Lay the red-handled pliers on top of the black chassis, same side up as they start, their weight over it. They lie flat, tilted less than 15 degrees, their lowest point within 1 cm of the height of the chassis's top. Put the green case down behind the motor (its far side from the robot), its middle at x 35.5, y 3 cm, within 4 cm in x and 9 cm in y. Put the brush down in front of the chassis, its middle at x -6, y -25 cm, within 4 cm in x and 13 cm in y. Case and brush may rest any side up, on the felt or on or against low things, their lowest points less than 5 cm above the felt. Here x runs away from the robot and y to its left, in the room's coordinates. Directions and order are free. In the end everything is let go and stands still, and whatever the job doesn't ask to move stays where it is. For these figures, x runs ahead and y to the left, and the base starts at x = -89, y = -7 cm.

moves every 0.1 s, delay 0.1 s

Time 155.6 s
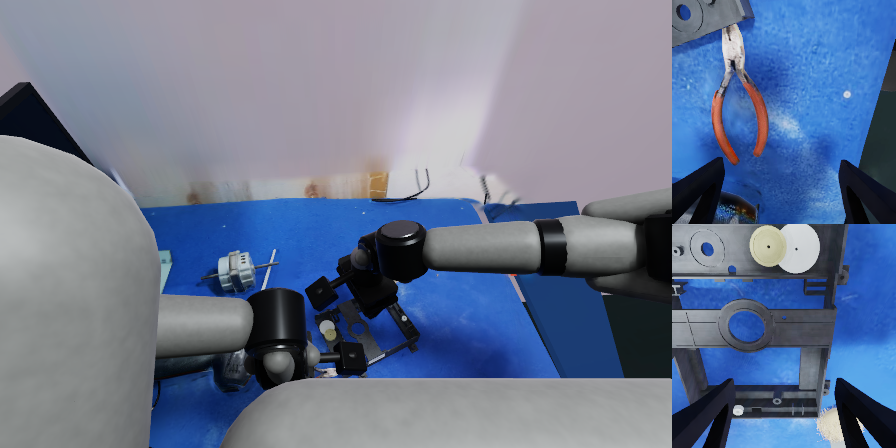C546 R513642336500600500455500589063e584556301 L483645298500600500513500401072e420552279

B519498497
B520499497
B514499498
B509499499
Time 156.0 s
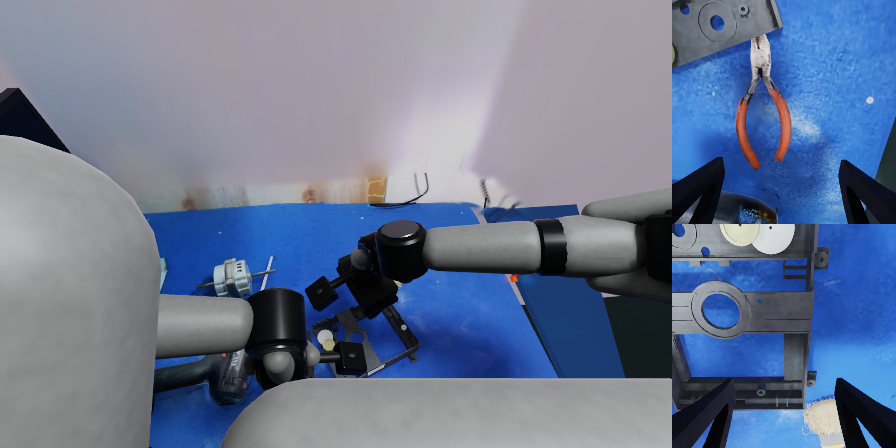C546 R513642332500600500455500589063e584556296 L482645294500600500512500401072e420552275

hold
hold
hold
hold
R499507504499501501478 L500504501
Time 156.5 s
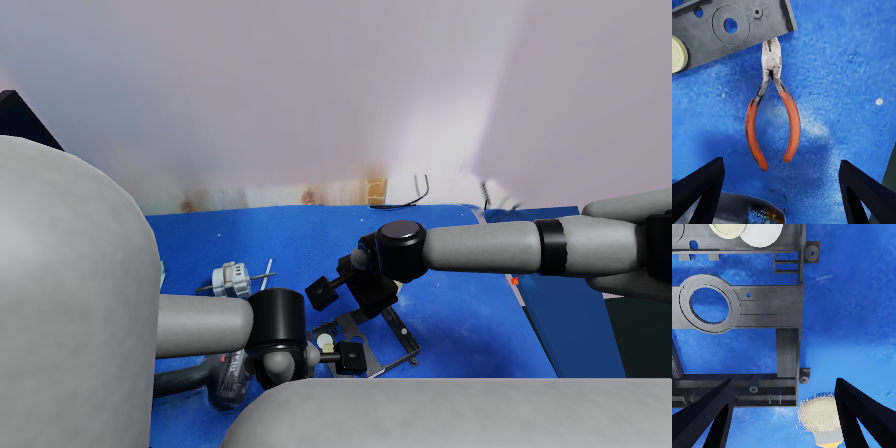C547 R514644333500600500455500589063e584559299 L483647296500600500513500401072e421554277

R498514509499501501478 L499509502
R499518507499501501486 L500511503
R497517503 L501509502
R497513502 L502507502
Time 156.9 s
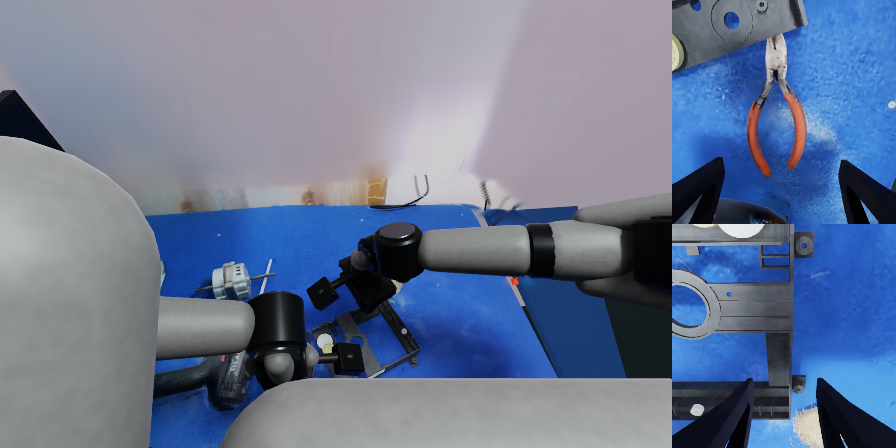C547 R514650335500600498455501589038e583562299 L482651297499600500513500401072e421555278

R498508502 L502504501e502497504
R498506502 L501504501e502496504
R499506502 L501503501
R500507501 L501503502
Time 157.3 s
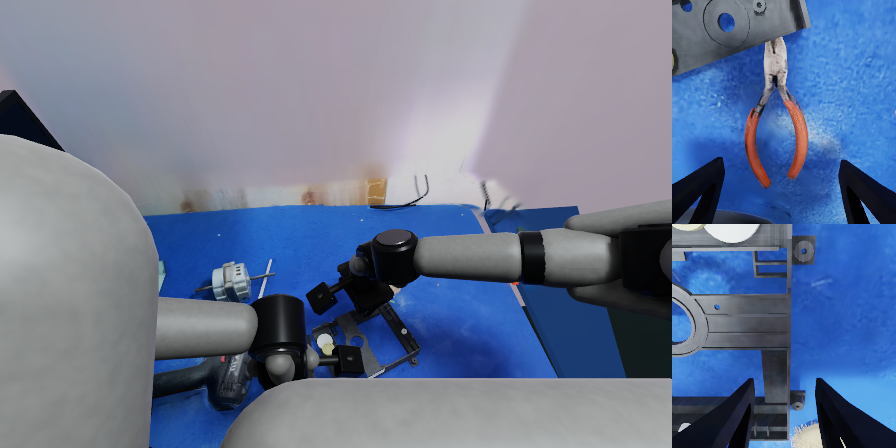C547 R513654336500600499455501589038e582564298 L482653297499600500513500401072e422556279

R500507501 L501503501
R499507501 L501503502
R499507502 L501503501
R499503502501500500461 L502502500
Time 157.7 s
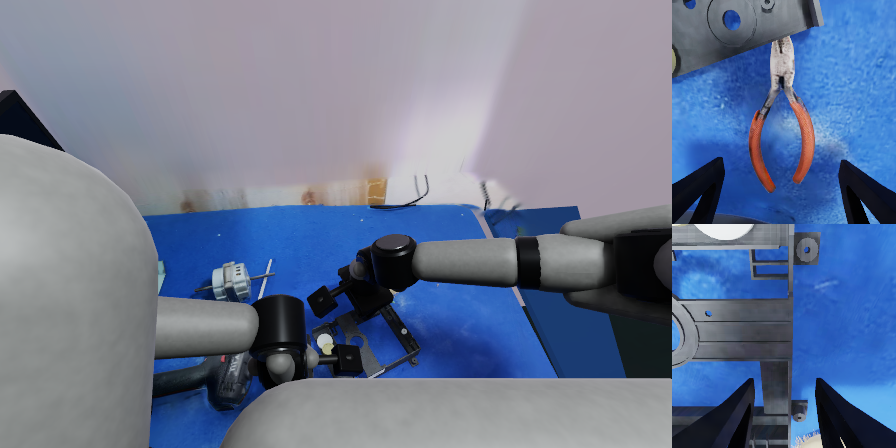C547 R513657336500600498455501589038e581565298 L482654297499600500513500401072e423556279

R499501502501501500461
R499499501501501500477
hold
hold
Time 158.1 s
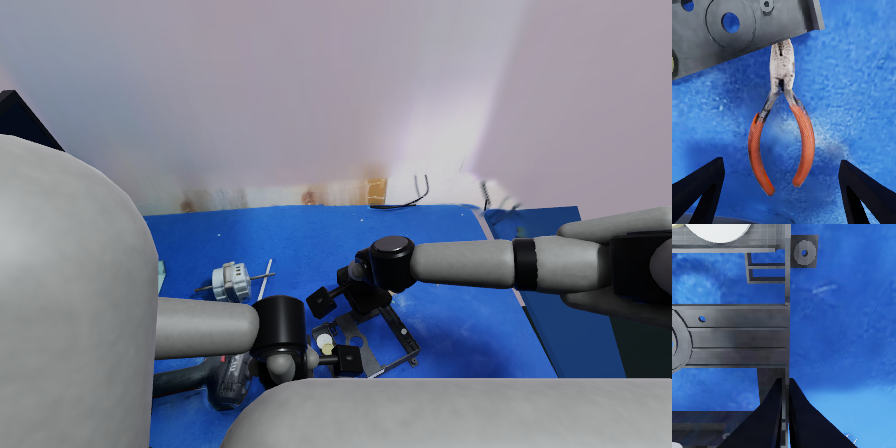C547 R513657336500600499455501589003e581566298 L482655297499600500513500401072e423557279

hold
hold
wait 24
L500501500
L500504500
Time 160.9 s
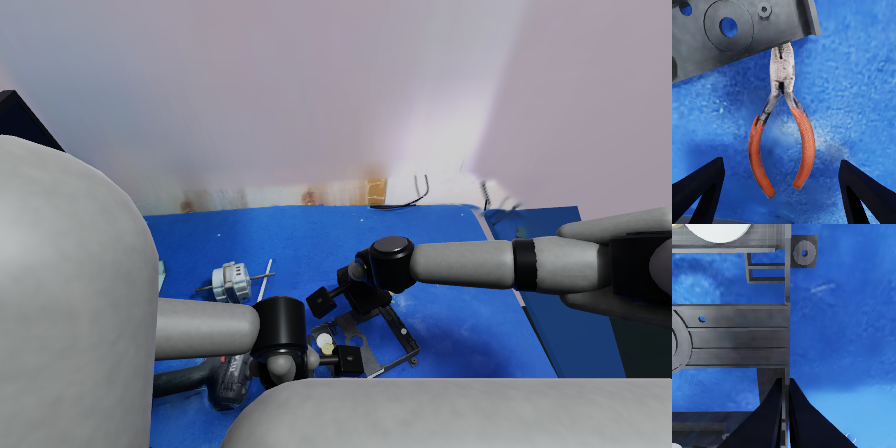C547 R513657336500600499456501590003e581566298 L483655298500600500513500401072e423557279

L500505499
L501505499
L501506500
L500505501
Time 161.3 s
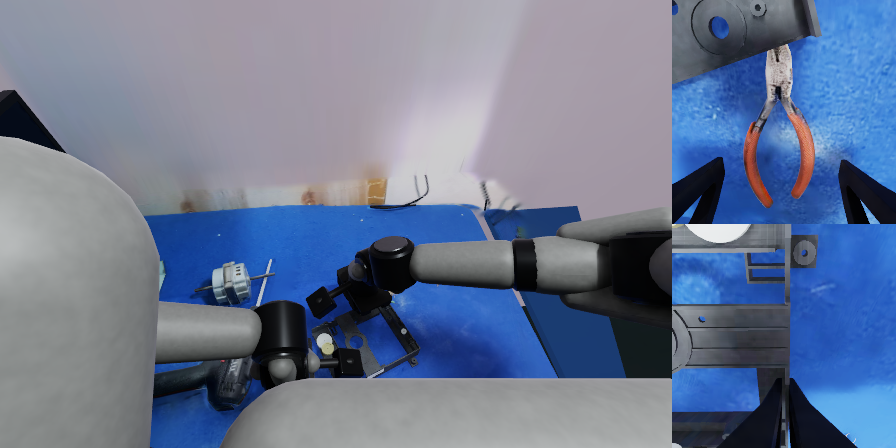C547 R513657336500600499456501590003e581566298 L483658297500600500513500401072e423558279

L500504501
L501503501
L501503501
L500502502
